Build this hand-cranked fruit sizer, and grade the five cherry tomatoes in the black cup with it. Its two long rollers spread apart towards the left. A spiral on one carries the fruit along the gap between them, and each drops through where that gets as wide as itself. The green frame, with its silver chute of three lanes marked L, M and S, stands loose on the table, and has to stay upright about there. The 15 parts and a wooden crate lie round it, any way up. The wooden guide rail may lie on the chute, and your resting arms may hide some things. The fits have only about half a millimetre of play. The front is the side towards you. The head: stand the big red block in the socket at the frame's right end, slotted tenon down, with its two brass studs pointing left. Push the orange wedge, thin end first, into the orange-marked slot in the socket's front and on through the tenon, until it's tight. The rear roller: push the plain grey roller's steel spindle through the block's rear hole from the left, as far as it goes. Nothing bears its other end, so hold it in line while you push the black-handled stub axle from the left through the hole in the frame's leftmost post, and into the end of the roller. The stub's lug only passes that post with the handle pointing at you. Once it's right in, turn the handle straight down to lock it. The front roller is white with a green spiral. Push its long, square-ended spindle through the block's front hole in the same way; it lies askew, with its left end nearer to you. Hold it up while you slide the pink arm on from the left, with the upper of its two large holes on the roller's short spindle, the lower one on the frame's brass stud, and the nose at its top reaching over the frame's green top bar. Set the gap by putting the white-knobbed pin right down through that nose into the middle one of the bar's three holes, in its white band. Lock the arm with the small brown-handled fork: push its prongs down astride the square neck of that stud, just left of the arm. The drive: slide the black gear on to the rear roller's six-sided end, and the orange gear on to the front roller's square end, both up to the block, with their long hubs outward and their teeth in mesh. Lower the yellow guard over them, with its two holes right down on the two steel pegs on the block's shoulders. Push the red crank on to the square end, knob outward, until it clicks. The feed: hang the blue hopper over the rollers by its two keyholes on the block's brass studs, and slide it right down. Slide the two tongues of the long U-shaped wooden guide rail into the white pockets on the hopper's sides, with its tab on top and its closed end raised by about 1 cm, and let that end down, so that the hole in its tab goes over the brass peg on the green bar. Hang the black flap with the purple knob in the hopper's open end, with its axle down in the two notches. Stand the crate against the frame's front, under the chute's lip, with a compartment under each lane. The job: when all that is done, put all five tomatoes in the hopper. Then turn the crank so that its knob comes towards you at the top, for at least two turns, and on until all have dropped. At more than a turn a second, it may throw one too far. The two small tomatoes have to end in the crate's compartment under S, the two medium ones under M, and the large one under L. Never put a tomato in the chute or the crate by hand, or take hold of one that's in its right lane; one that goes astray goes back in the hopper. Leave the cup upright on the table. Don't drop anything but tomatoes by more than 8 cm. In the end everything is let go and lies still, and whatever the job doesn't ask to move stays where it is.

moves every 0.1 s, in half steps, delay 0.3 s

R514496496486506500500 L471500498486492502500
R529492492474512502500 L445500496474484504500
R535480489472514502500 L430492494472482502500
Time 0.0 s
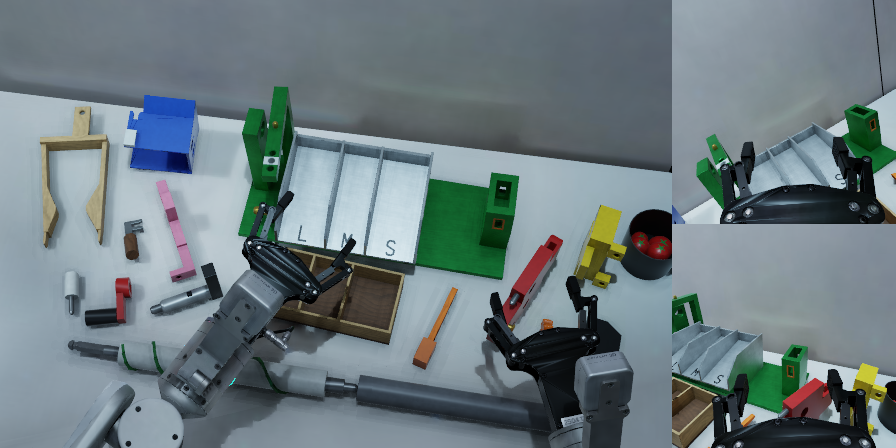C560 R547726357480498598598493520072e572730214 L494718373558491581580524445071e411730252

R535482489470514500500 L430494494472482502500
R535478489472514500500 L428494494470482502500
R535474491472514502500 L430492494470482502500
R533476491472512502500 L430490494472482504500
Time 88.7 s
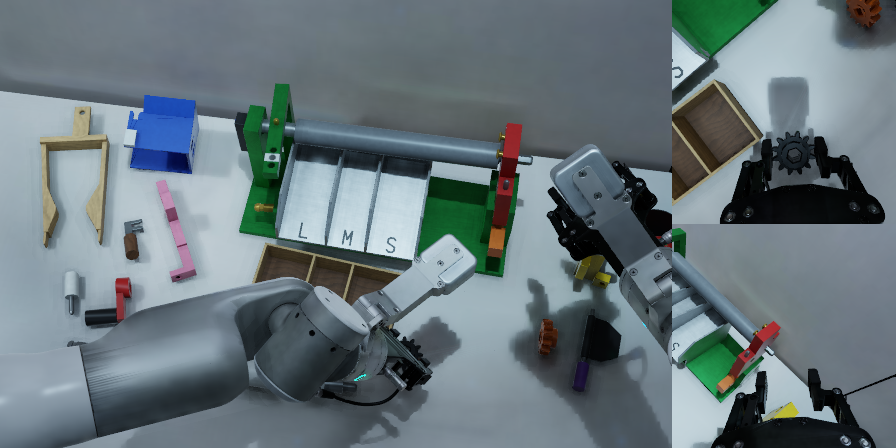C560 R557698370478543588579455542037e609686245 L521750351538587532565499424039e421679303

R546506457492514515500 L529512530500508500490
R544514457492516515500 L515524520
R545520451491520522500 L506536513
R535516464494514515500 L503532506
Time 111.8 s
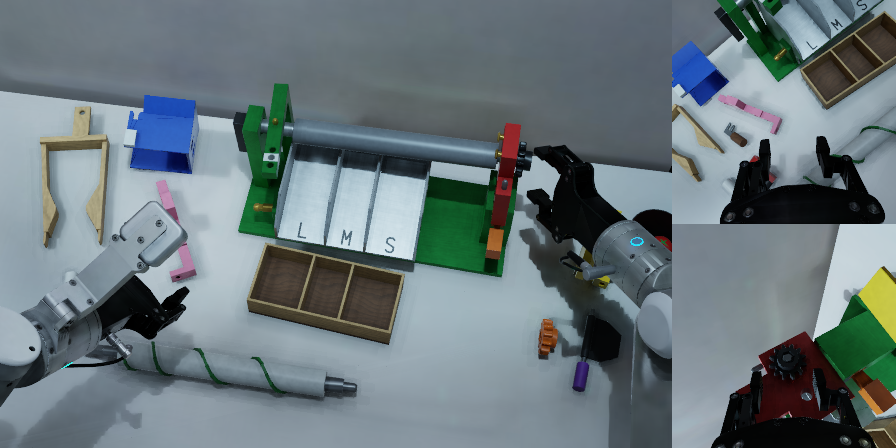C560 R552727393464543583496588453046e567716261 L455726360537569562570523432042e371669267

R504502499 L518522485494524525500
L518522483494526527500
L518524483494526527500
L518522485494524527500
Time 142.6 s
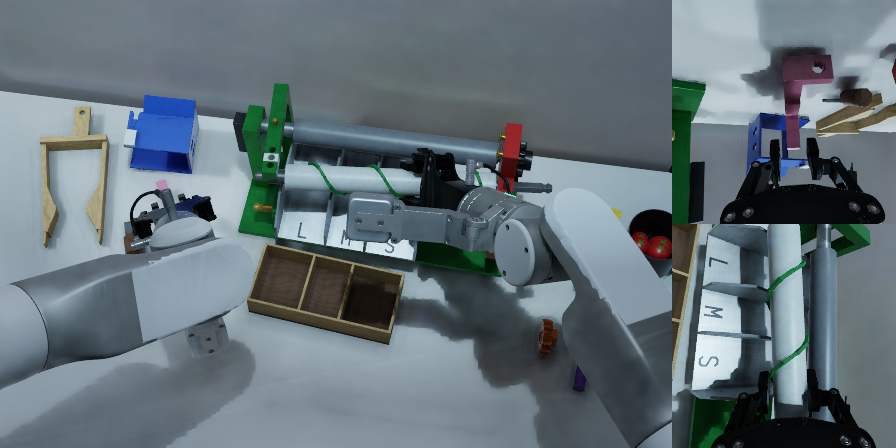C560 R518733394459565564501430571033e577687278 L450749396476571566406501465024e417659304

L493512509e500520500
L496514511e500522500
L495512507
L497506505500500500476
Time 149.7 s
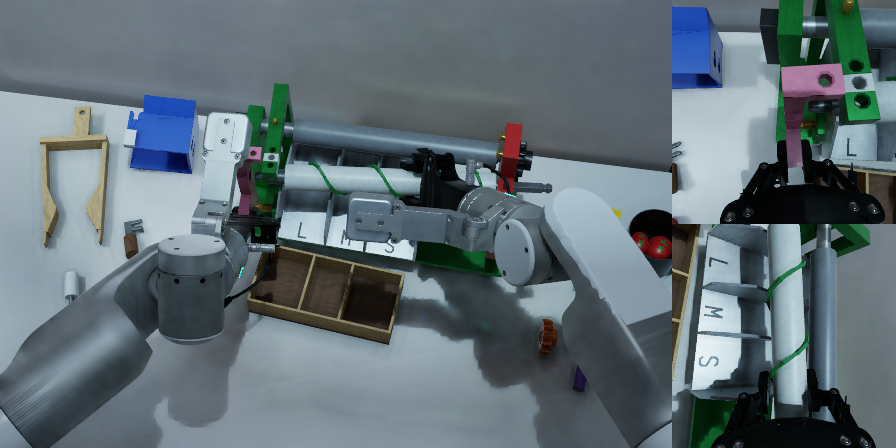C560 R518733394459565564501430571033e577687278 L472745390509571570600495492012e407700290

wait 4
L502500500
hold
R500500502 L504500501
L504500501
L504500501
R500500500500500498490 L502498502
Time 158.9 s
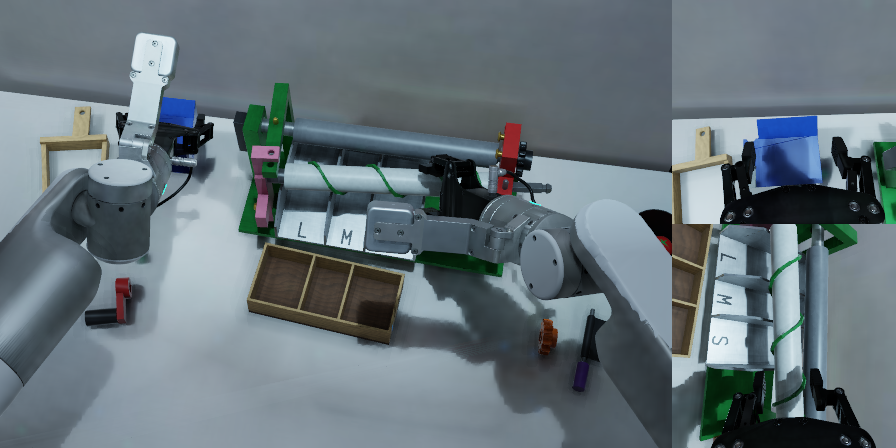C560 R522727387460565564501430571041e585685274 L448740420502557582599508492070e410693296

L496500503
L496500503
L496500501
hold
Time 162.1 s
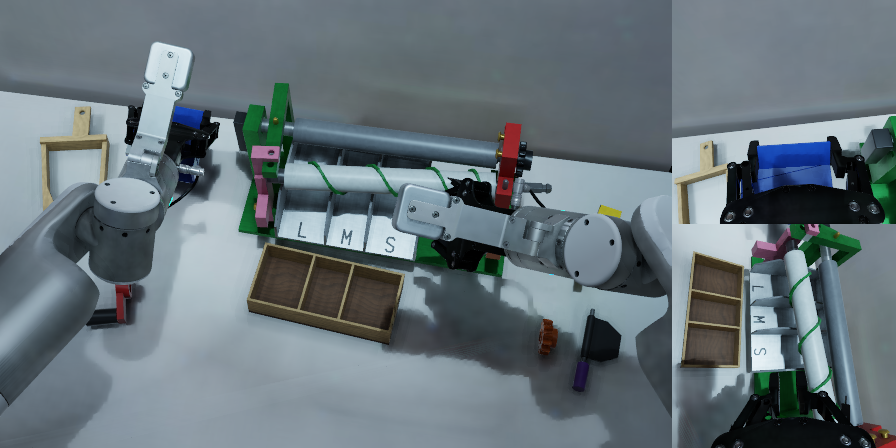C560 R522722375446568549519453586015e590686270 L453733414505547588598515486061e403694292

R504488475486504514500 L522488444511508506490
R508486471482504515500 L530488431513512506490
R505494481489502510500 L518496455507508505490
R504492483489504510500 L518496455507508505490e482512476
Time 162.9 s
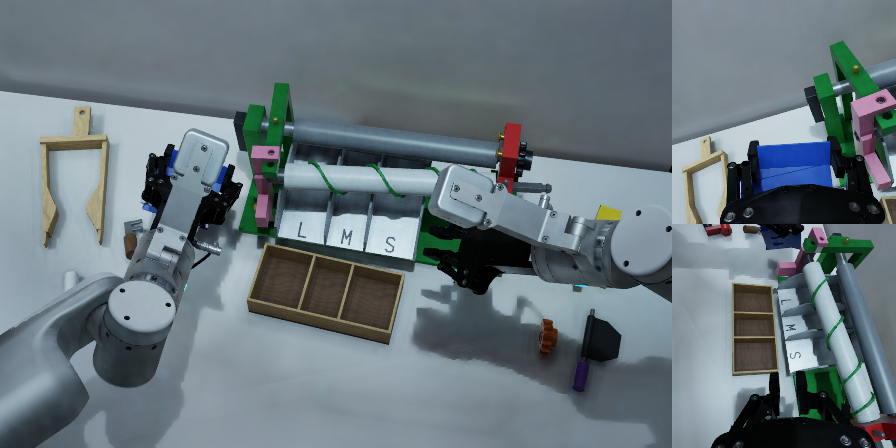C560 R522718366436566539528473592015e593687267 L461728395512536593594526478061e392696283

R502488473484502515500 L522488444511508506490
R506488471482504515500 L528490429511512506490
R504492483489504510500 L517494453507508505490
R502494484489502510500 L518494455507506505490
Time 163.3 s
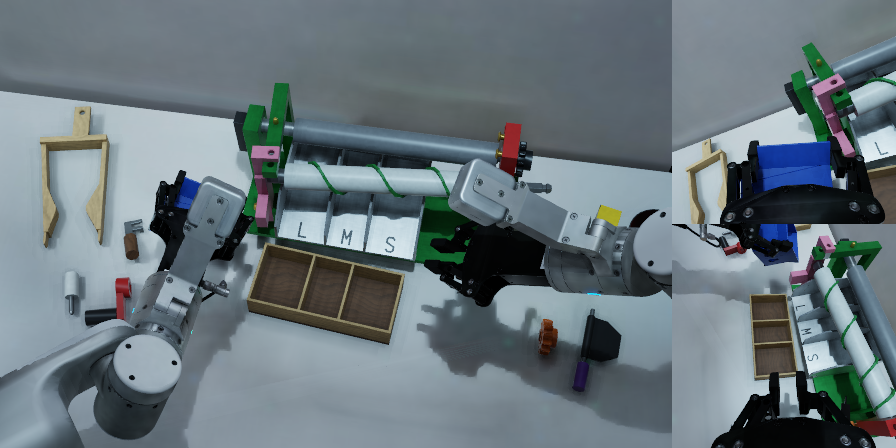C560 R522716361430563534532485594015e595688265 L465725385516529594591532475061e388697279

R499494478486502512500 L524488444511508506490
R500494476484504513500 L532490431511512508490
R502496486491504507500 L518496457507508505490
R489506494495502505500e504496497 L527498462507508505490
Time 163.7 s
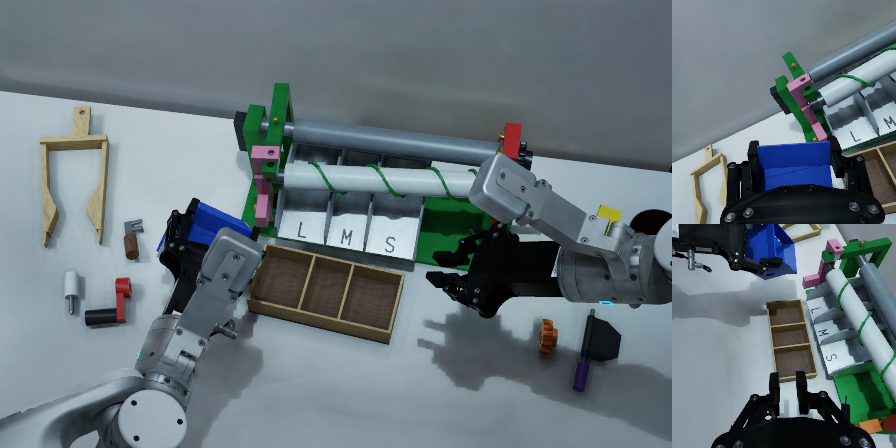C560 R522714357425560529534497594015e596688263 L470722374520523595588538472061e385697276

R477514497495502507500e496500503 L542492455511510508490
R480514499495500505500 L548494452511512506490
R488508500 L556498471511512506490
R496504499 L566502484511510508490
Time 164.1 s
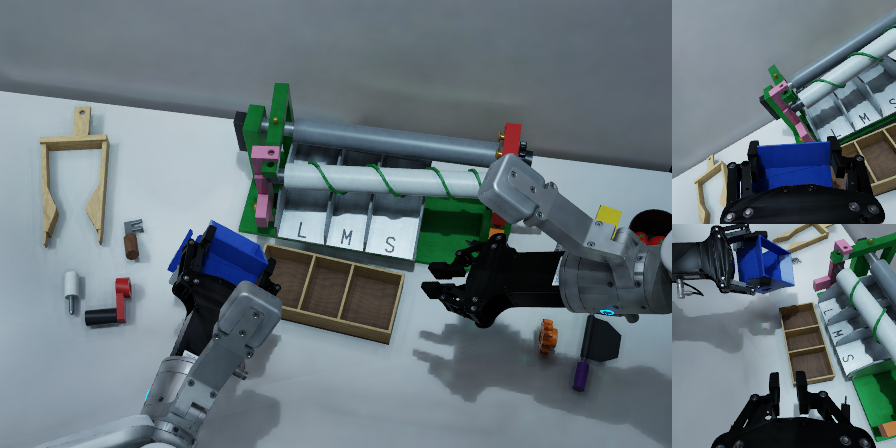C560 R520714354422557526536506593015e597689262 L475720365525516595584544470061e384697274

L573500491511510508490e543534518
L572498495513510508490e545530518
L572504497511510506490
L568504498511510506490
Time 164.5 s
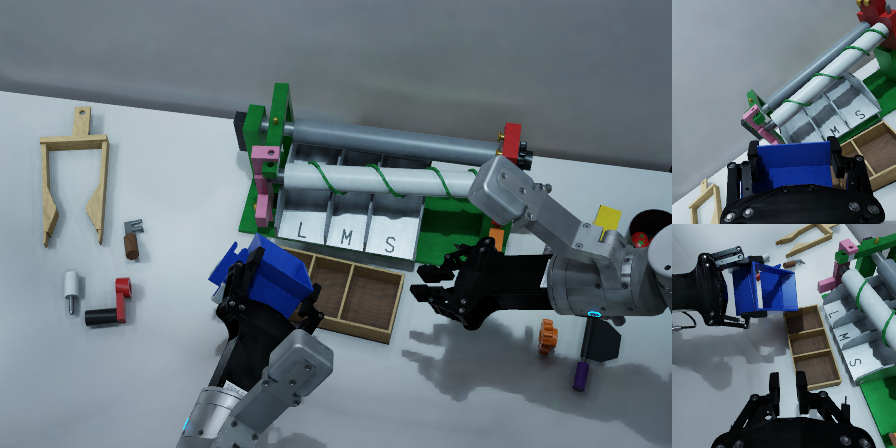C560 R518716354421556525536508593015e596690263 L489719359533508594578553468061e391701277

L547500501507506505490
L538502500507506505490
L538500500507506505490
L536502501505506505490
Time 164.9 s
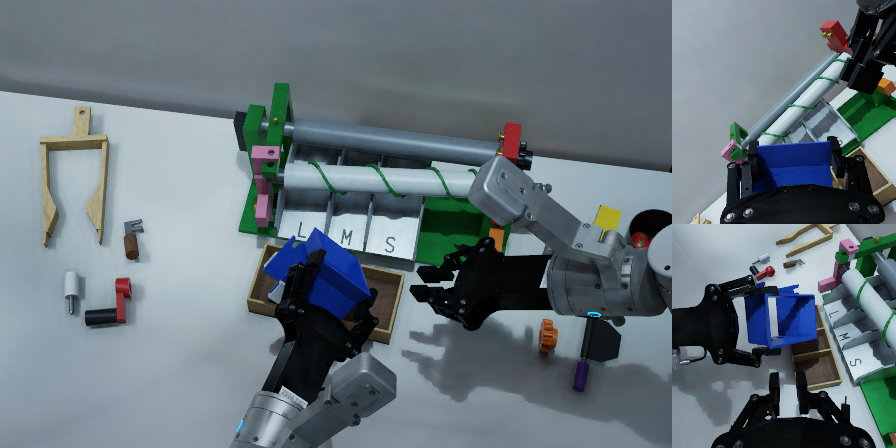C560 R518716354421556525536508593015e596690263 L502719358538503592574558467061e399705281

L529500502505504503490
L522500501505502503490
L518500499
Re506490501 L516500502504502501490
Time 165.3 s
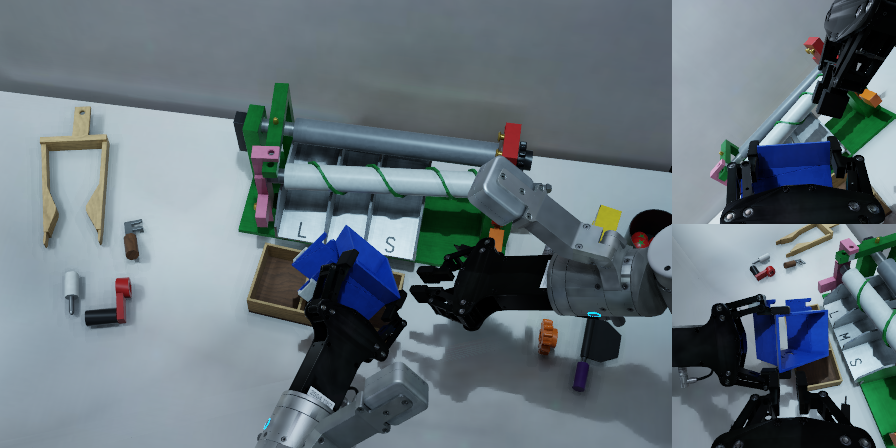C560 R518716354421556525536508593015e596690263 L508719358542501591571562467061e403706283

Re506490501 L514500502
R503496504 L514500502502502502490
R500496502 L516498500502502502490
L510500501
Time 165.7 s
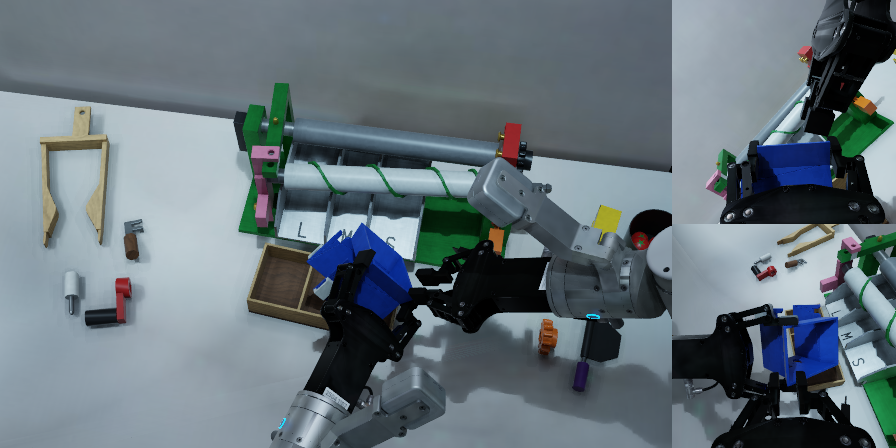C560 R518716354421556525536509593015e596689263 L511719358543499590570564468061e405707285

L504502501
hold
hold
hold
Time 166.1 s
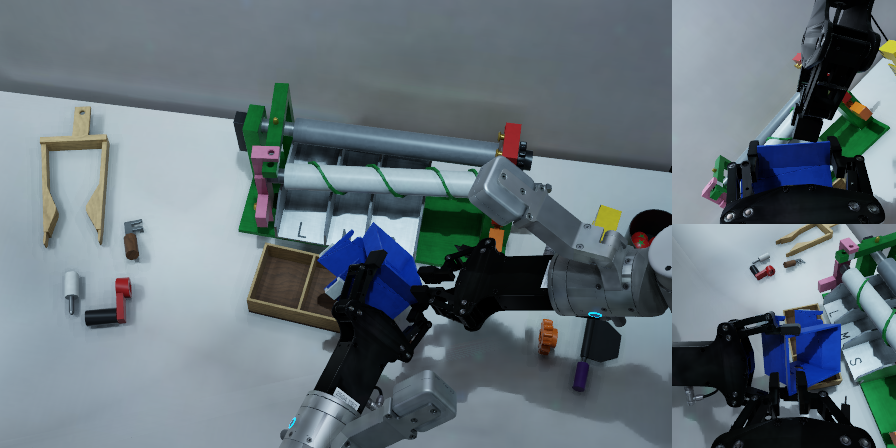C560 R518716354421556525536509593015e596689263 L514719358544498590569564467061e407707285

hold
R510494499
R516490496 L500500500496500501490
R518488495
R510492497
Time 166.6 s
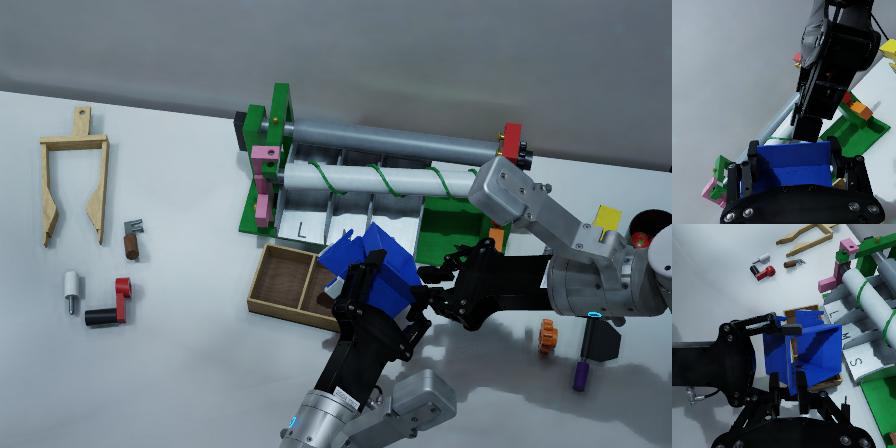C560 R518715354421556525536509593015e597688263 L514719358544498590569564468061e407707285

R498498500
R490504501
R486508502
R486512504
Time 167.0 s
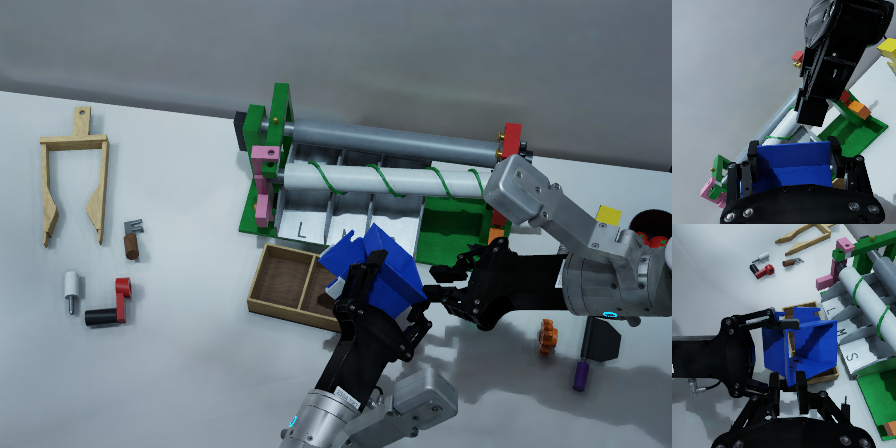C560 R521714353421556525536508593015e598688262 L514719358544499590569564467061e407707285

R488512502
R492508501
R498504500
R498504500
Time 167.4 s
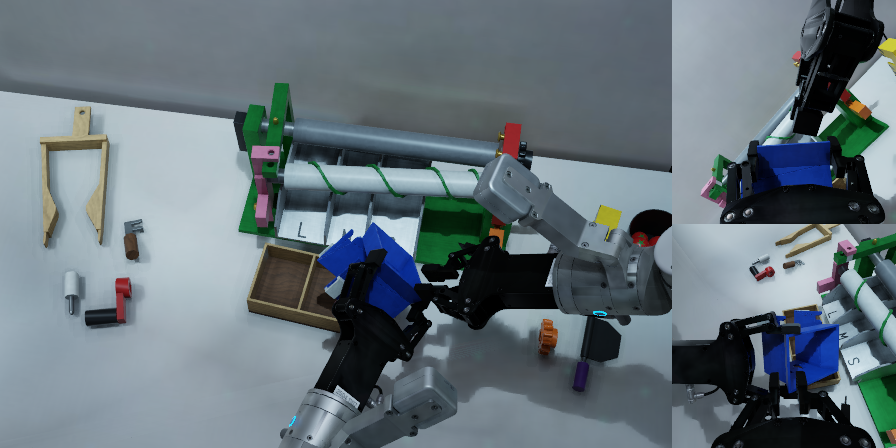C560 R519715354421556526536508593015e597688263 L514719358544500590569564467061e407707285

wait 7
R510494497 L500502500498498500490
R515490494
R519486495
R512488496
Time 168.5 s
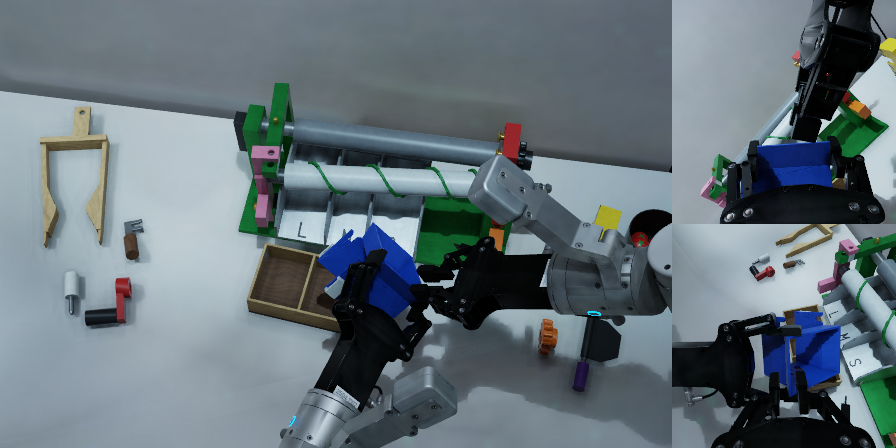C560 R518715354421556525536508593015e597688263 L514719358544500590569564466061e407707285

R500494502
R492500503
R488504504
R488506504
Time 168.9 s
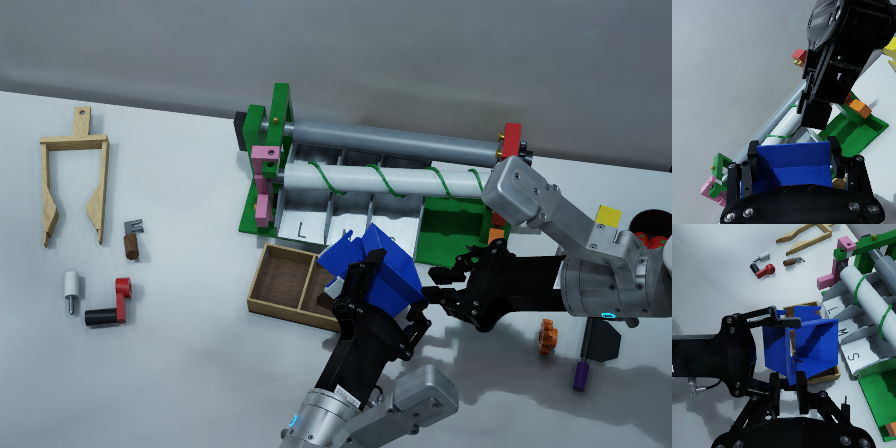C560 R521714353421556525536509593015e598688262 L514719358543500590569564466061e407707285

R490508503
R494504503
hold
hold
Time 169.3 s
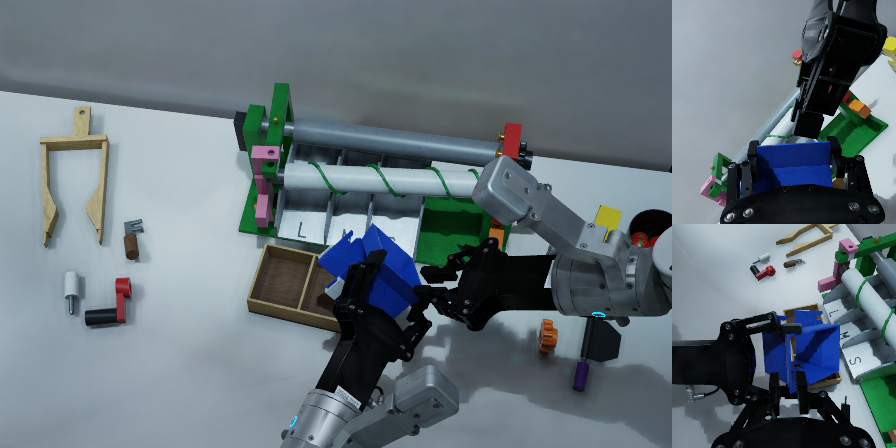C560 R518715354421556525536509593015e597688263 L514719358543500590569564466061e407707285

hold
R510492499
R516488496
R518484495
R510488497
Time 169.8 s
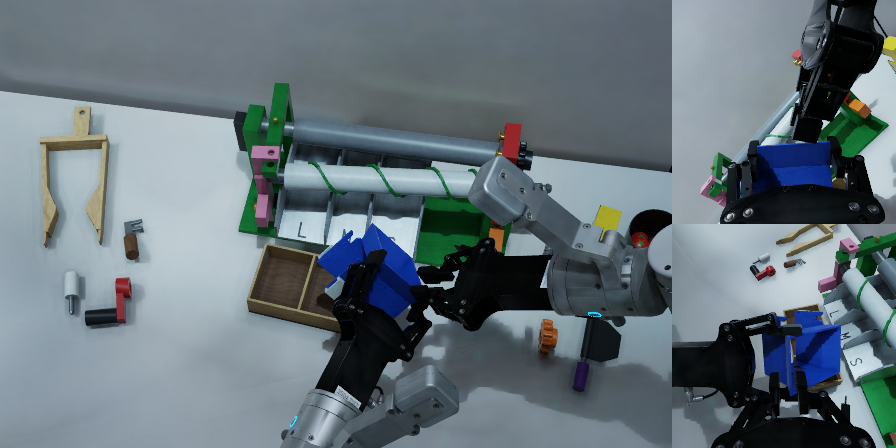C560 R518716354421556525536509593015e597688263 L514719358543501590569564466061e407707285

R500496500
R492502503
R488504504
R488506504
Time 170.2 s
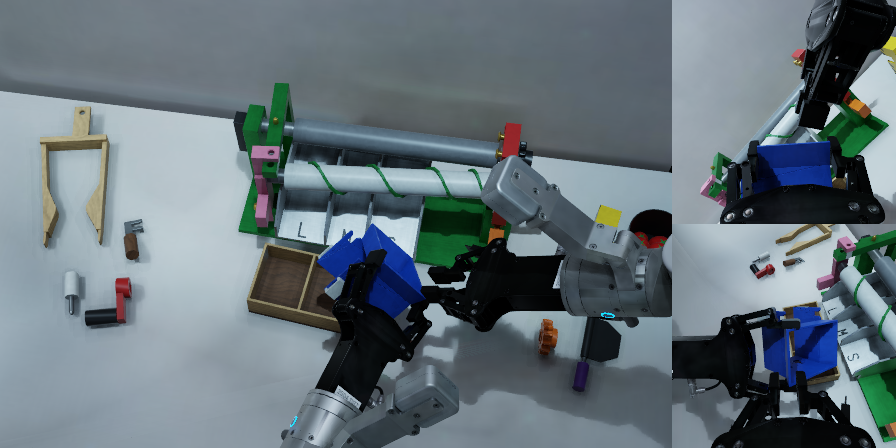C560 R521714353421556525536508593015e598688262 L514719358543501590569564466061e407707285

R490506503
R494504501
hold
hold
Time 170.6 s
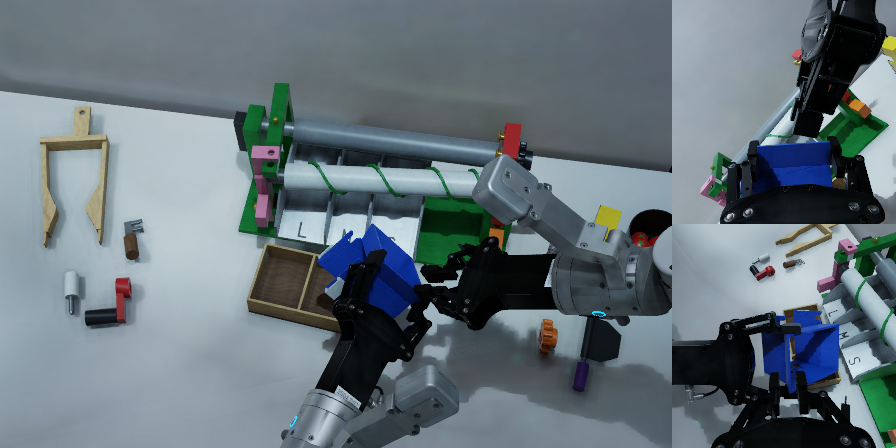C560 R519715354421556525536508593015e597688263 L514719358543501590569564466061e407707285

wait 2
R508494497
R516488496
R519486495
R512488498
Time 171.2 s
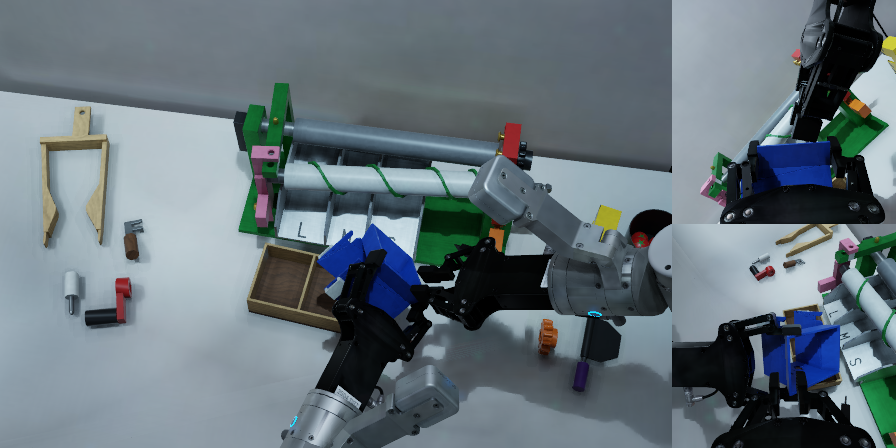C560 R518715354421556525536508593015e597688263 L514719358543501590569564466061e407707285

R500496500
R490502503
R486504504
R488508504
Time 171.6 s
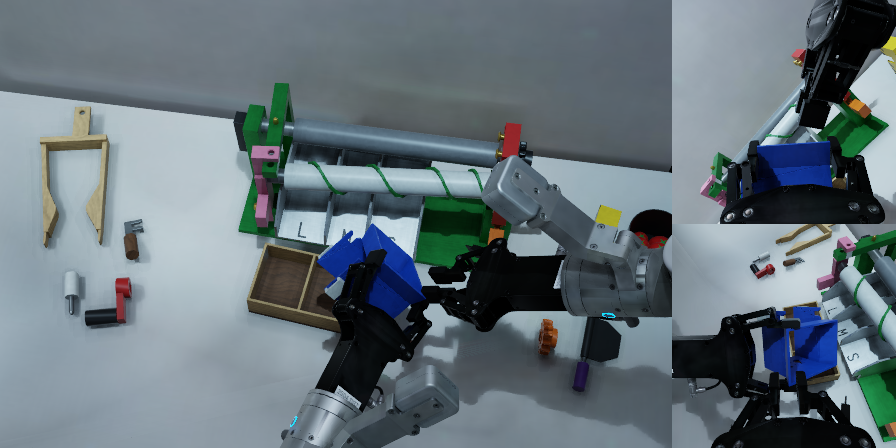C560 R521714353421556525536508593015e598688262 L514719358543501590569564466061e407707285

R492508503
R494506503
R498502500
hold
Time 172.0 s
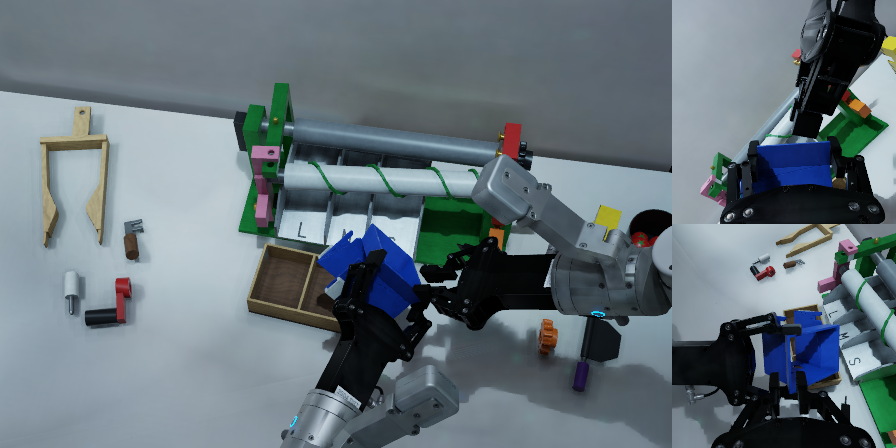C560 R518715354421556525536508593015e597688263 L514719358543501590569564466061e407707285

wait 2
R510494499
R518488495
R519486495
R510488499
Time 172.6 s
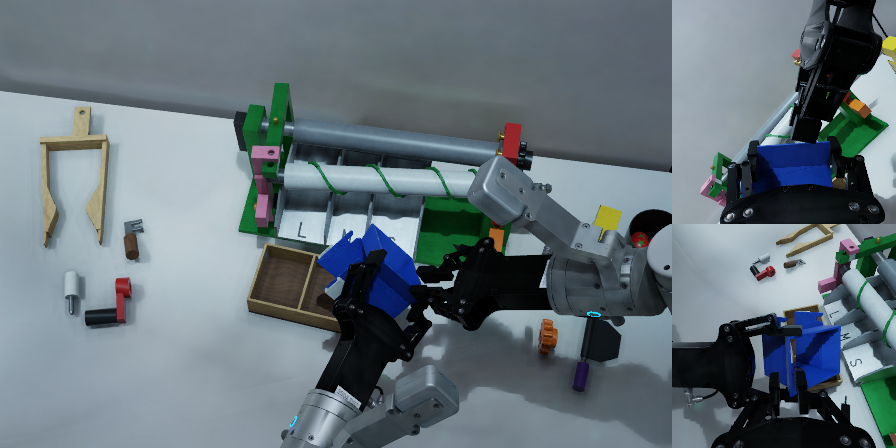C560 R518716354421556525536509593015e597688263 L514719358543501590569564466061e407707285

R498496500
R490502501
R486504504
R486508504
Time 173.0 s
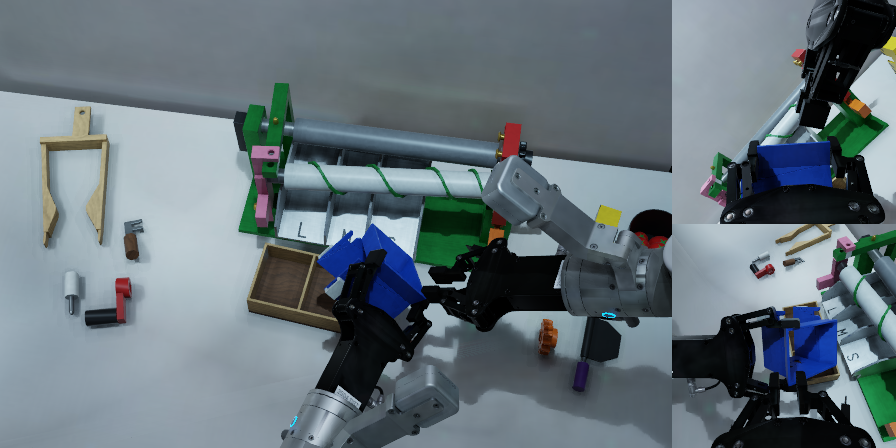C560 R521714353421556525536508593015e598688262 L514719358543501590569564466061e407707285

R490508503
R494504501
hold
hold
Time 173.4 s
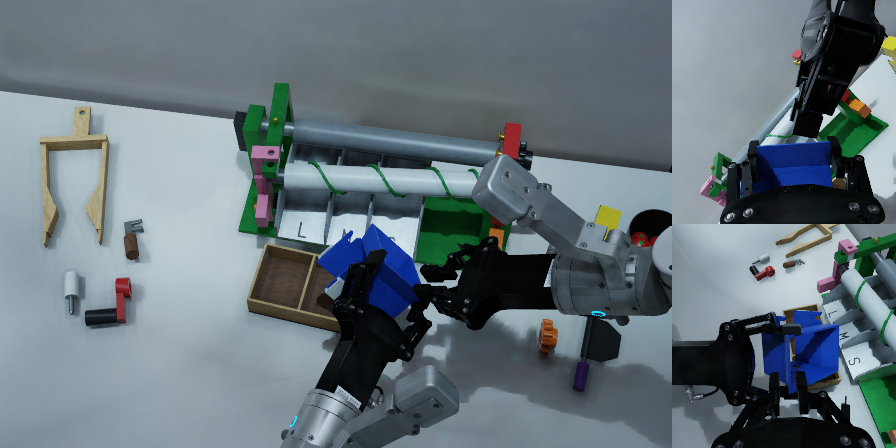C560 R518715354421556525536508593015e597688263 L514719358543501590569564466061e407707285

hold
R508494497
R516490496500500498500
R519488495
R512488498
R500496502
R492502503
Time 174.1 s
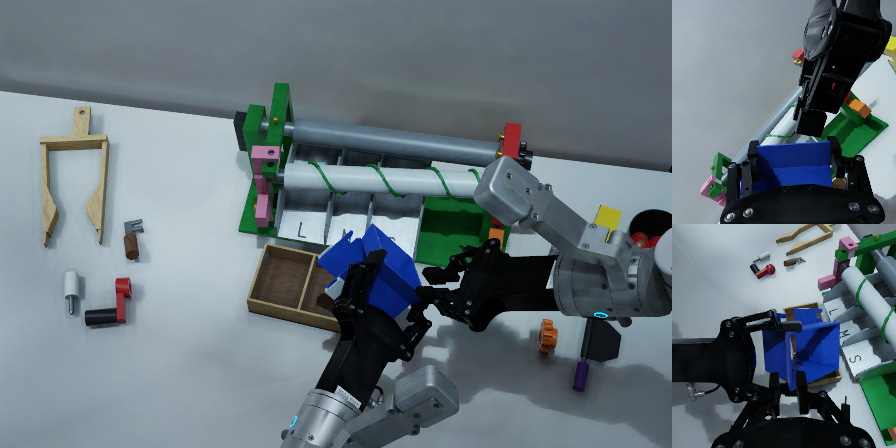C560 R520715353422557525536509593015e597688262 L514719358543501590569564466061e407707285

R488506504
R488508504
R490508503
R494504503
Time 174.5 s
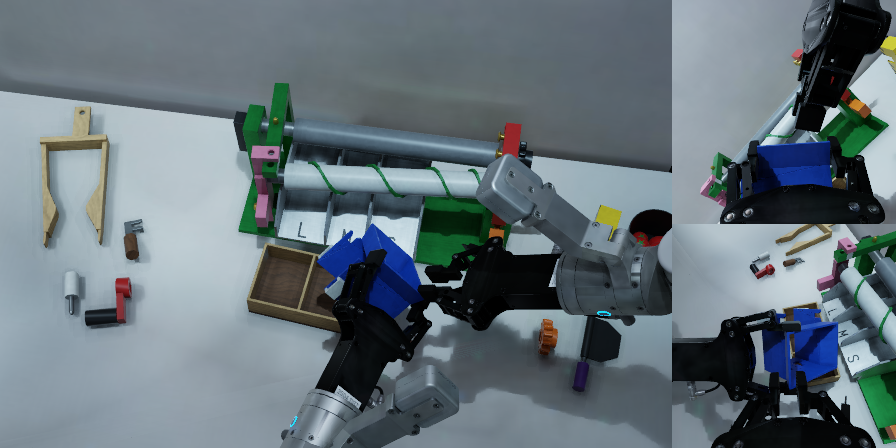C560 R519715354422557525536508593015e597688263 L514719358543501590569564466061e407707285

hold
hold
hold
R510494497
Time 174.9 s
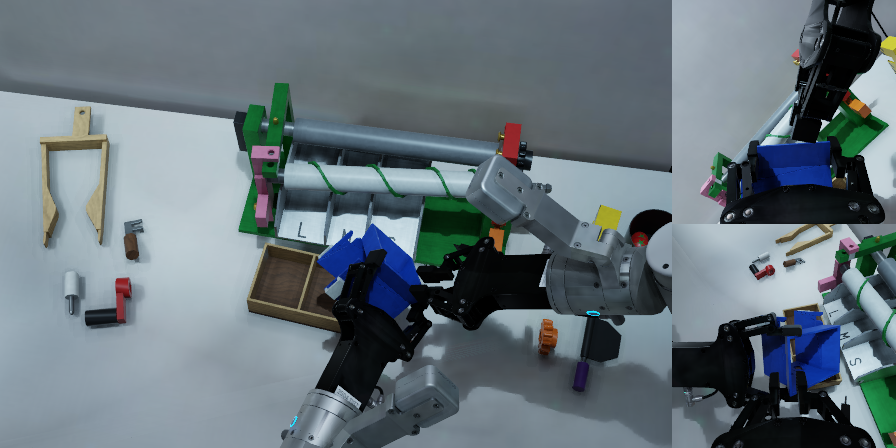C560 R518716354422557525536508593015e596688263 L514719358543501590569564466061e407707285

R516488496
R519486495
R512488496
R500496500
R490500501
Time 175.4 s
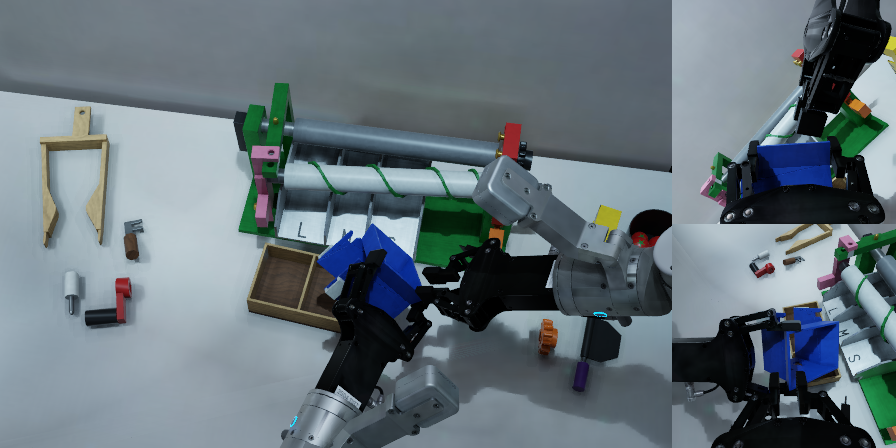C560 R520715354422557525536508593015e597688263 L514719358543501590569564466061e407707285

R488504504
R488508504
R490508503
R494504501
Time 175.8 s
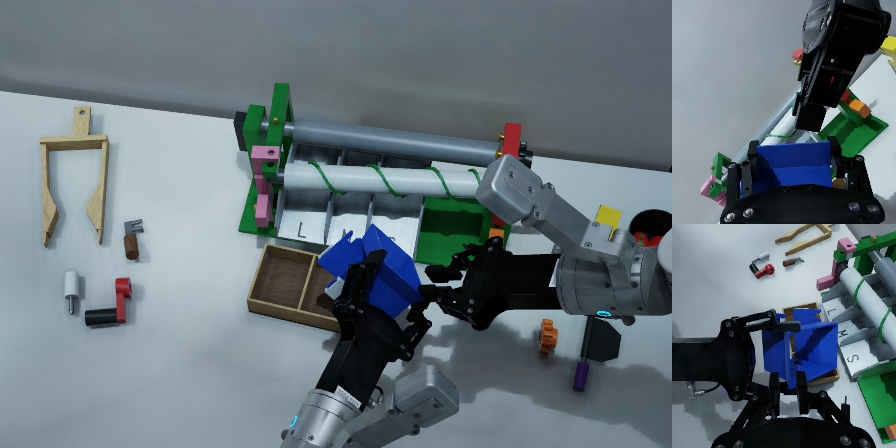C560 R520714354422557525536508593015e597688262 L514719358543501590569564466061e407707285

hold
hold
hold
R510494497
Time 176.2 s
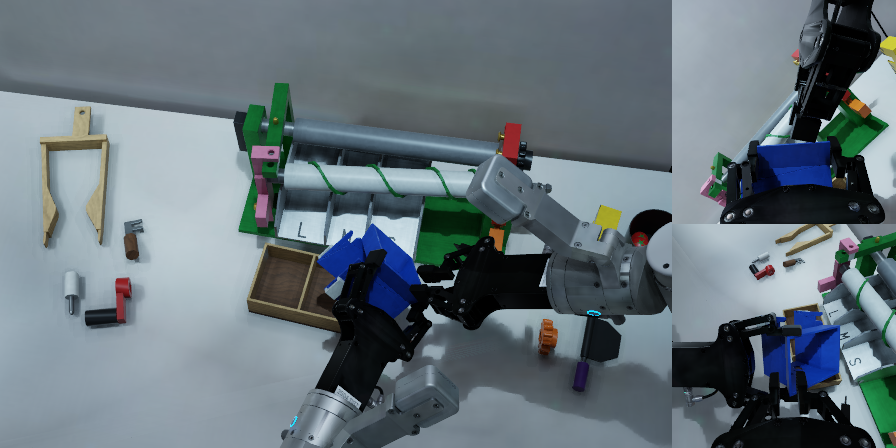C560 R518715354422557525536508593015e596688263 L514719358543501590569564466061e407707285

R516490496 L498500500
R518486495
R510488497
R500496500
R492502501
R486504504
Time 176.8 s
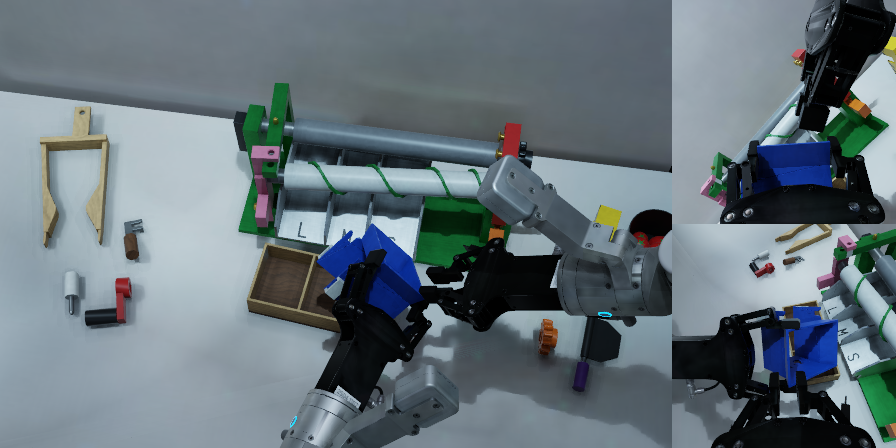C560 R520715353422557525536508593015e597688262 L514719358543501590569564466061e407707285

R486508504
R490508501
R496504501
hold
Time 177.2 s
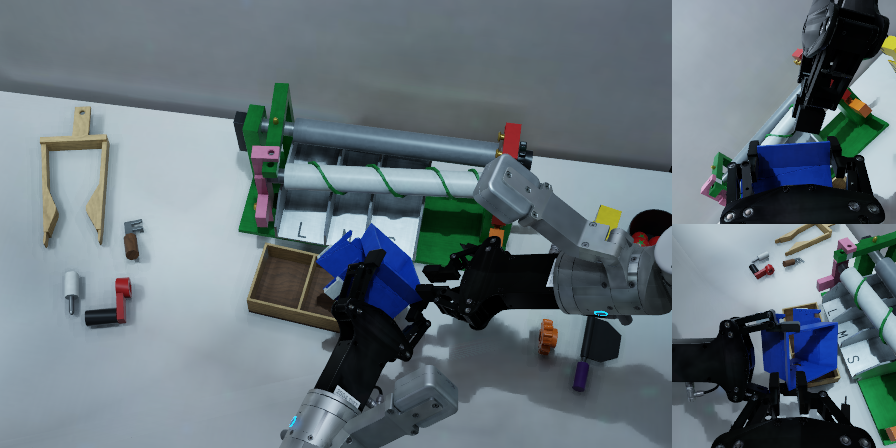C560 R519715354422557525536508593015e597688263 L514719358543501590569564467061e407707285

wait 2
R484508504
R475514508
R478512503
R484512504
